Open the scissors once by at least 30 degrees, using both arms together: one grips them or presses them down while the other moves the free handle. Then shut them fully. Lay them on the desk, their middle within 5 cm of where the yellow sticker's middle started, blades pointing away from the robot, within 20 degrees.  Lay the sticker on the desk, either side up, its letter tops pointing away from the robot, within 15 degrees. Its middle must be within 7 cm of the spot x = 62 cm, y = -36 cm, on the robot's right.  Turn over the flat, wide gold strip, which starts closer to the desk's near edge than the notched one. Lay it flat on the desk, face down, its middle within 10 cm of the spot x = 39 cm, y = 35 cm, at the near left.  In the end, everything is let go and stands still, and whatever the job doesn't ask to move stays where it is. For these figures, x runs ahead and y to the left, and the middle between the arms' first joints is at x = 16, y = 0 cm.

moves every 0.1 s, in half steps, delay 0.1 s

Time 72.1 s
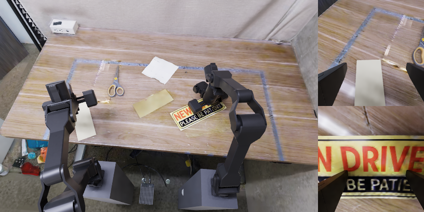C561 R559710364500600503588499548084 L416676355473567570593499536085

R533510518
R535506517497504499500
R528504512
R536506514496504498500
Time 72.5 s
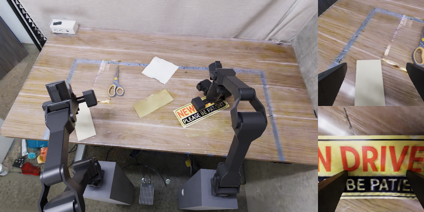C561 R564710367500600503589499546084 L416676355473567570593499536085

R535504517
R528502512500504500500
R528504512498506501500
R528506512498506501500
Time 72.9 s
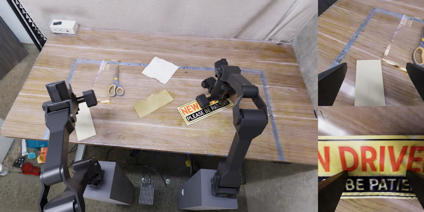C561 R570710370500600502590499544084 L416676355473567570593499536085

R524504514498504501500
R526502513499504498500
R526504513497506499500
R525504511498506501500
